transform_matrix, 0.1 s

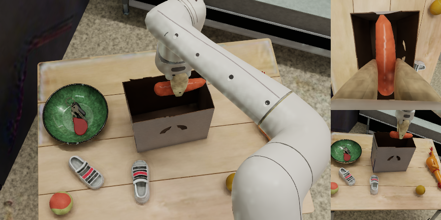R 674 -70 252, -10 1 -100, -100 -1 10, 35. Camera 199 44 1253, 38 -7 -92, -18 -98 0
matrix: 0.006 -0.995 -0.096 0.674 -1.000 -0.007 0.006 -0.070 -0.007 0.096 -0.995 0.252; gripper: 0.035

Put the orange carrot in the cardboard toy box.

matrix: -0.003 -0.994 -0.105 0.671 -1.000 0.005 -0.019 -0.074 0.020 0.105 -0.994 0.142; gripper: 0.000
